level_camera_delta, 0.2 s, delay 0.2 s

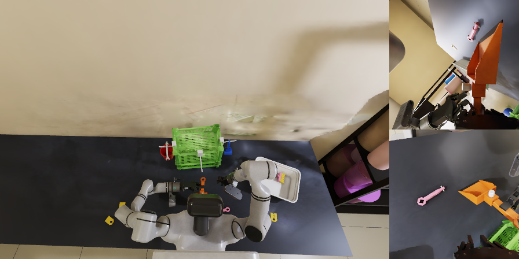R 147 1219 402, -34 93 14, -85 -36 39, 22. L 33 1234 389, 99 8 7, -11 67 74, 14. Camera 1422, -1 84 54, 100 1 0

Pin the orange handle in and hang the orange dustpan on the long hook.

R500500500500500500501 L493453534564489505486
